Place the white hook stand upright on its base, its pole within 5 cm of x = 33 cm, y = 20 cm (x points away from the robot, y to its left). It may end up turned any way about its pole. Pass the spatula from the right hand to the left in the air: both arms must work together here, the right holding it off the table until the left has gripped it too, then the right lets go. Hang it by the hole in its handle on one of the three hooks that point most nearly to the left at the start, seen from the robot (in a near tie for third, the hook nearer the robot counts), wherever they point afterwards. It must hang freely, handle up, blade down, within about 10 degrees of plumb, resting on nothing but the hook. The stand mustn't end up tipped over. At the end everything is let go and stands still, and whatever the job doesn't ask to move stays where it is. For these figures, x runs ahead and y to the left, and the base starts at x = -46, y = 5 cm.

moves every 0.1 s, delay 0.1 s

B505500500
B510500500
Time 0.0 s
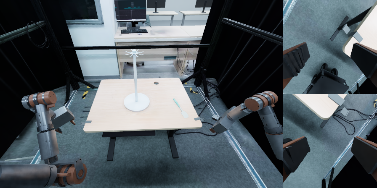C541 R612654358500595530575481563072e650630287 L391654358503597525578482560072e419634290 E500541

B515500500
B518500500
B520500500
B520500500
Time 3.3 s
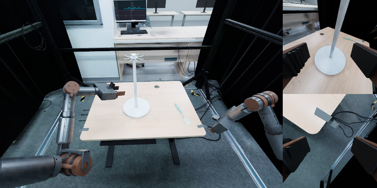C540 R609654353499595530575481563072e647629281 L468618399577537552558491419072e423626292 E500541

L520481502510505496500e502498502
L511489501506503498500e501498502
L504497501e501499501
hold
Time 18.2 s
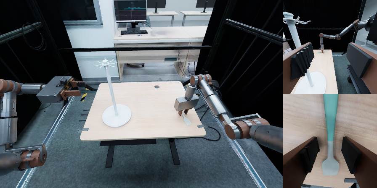C540 R572669391499600501596500528037e597609318 L431582355600500501501500400056e367627293 E500541

R500502499
R500501500499500500465
R500501500499500500465
R501501500500500500486
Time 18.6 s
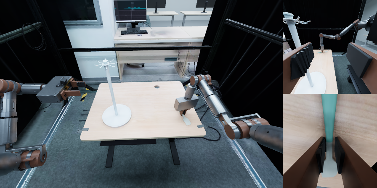C540 R572669391499600501596501528013e597609318 L431582355600500501501500400056e367627293 E500541

R501501500500500500489
R500501499500500500489
R500501500500500500489
hold
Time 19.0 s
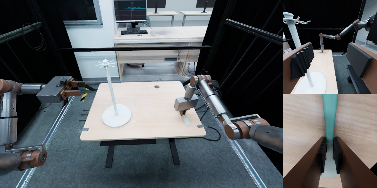C540 R572669391499600501596501528012e597609317 L431582355600500501501500400056e367627293 E500541

hold
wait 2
R500494500
R500488499
R500492500
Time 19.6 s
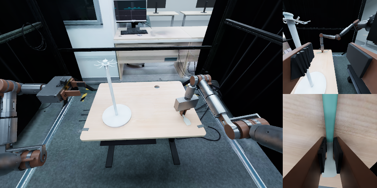C540 R572668390499600500596501528012e597609318 L431582355600500501501500400056e367627293 E500541

R500492501501499501490
R500488499
R500492499501500501490
R500494499504497505490
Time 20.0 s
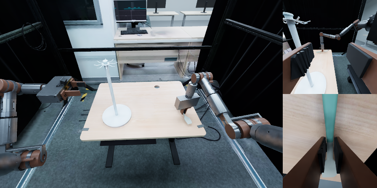C540 R572664390498600501596501529012e598609317 L431582355600500501501500400056e367627293 E500541

R500492497506494508490
R501491495507493509490
R500490495508491511490
R501491494508491511490
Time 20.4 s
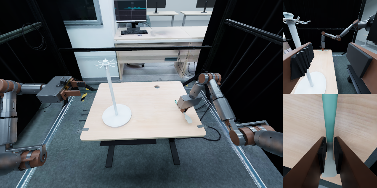C540 R571659389485598510592510538012e604615313 L431582355600500501501500400056e367627293 E500541

R501490494509492511490
R501490494509492512490
R500490494508492512490
R501490494508492511490
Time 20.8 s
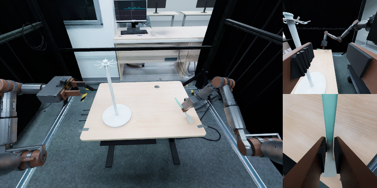C540 R571654386465592519583520552012e611623306 L431582355600500501501500400056e367627293 E500541

R500490493508491511490
R501489494509491511490
R500489494509491512490
R501490494508492511490
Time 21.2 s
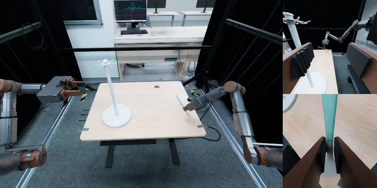C540 R571649384449582525572525565012e616628300 L431582355600500501501500400056e367627293 E500541

R501490494508492511490
R500489494508492511490
R500489494508492511490
R500491496506494509490
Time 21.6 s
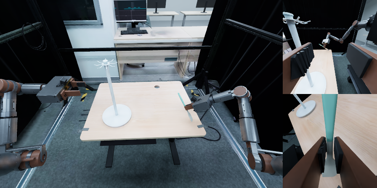C540 R570642382430566527556527579012e619631295 L431582355600500501501500400056e367627293 E500541

R501494497504496506490
R500498498503497503490
hold
hold
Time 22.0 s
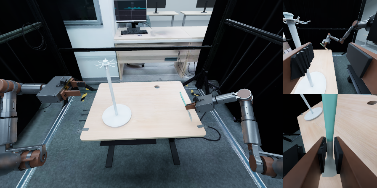C540 R570640381424559526549527583012e619632293 L431582355600500501501500400056e367627293 E500541

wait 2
R490499502501499502490e494501501
R463498506503496507490e477502503
R426494509506492513490e456501505
R393487508509490517490e438498506
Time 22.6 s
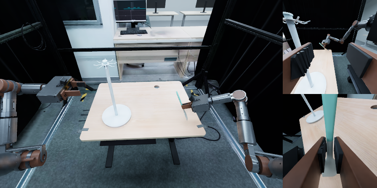C540 R560640383419552525544527586012e612632294 L431582355600500500500500400056e367627293 E500541

R367476501511488519490e424492505
R350463490512486520490e416483503
R342451477513486520490e414475499
R344443460513487518490e417469493
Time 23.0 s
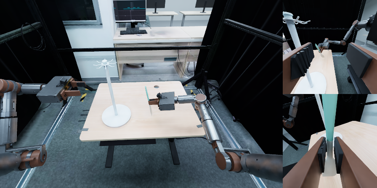C540 R502628382404523516521519596012e581628295 L431582355600500501501500400056e367627293 E500541

R358439449513488514490e426466489
R381443444511489511490e439466487
R412452451508492508490e456472488
R449471467505495504490e475483492
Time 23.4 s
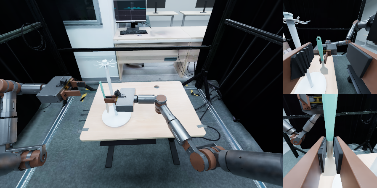C540 R446605361400502502502503600012e553615291 L431582355600500501501500400056e367627293 E500541

R482489487502498502490e491493497
R497498498
hold
hold
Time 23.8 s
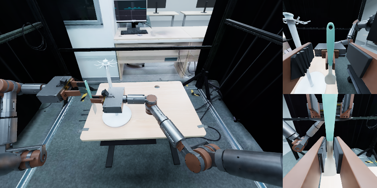C540 R437599355400499499499500600012e548611289 L431582355600500501501500400056e367627293 E500541

hold
L503500499500500499495
L506499499500499499495
L506499499
L506499499
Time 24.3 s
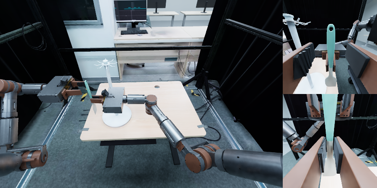C540 R437599355400499499499500600012e548611289 L433582355600499501501501400052e368628293 E500541

L504500500
L503500500500499500491
L504500499500499500491
L504500499
